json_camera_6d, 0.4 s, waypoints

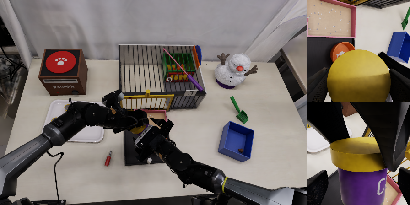R -32 100 701, -53 -35 78, 67 -73 12, 88. L -59 72 685, 52 21 83, 85 -27 -46, 70. Camera 867, 10 -48 -87
{"right": {"position": [-0.032, 0.100, 0.701], "rotation": [-0.528, -0.582, -0.618, 0.667, -0.735, 0.122], "gripper": 0.088}, "left": {"position": [-0.059, 0.072, 0.685], "rotation": [-0.129, -0.939, 0.317, 0.847, -0.271, -0.457], "gripper": 0.070}}

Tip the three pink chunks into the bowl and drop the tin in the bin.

{"right": {"position": [-0.037, 0.098, 0.709], "rotation": [-0.525, -0.590, -0.614, 0.675, -0.727, 0.121], "gripper": 0.088}, "left": {"position": [-0.059, 0.073, 0.685], "rotation": [-0.128, -0.939, 0.319, 0.847, -0.271, -0.458], "gripper": 0.059}}
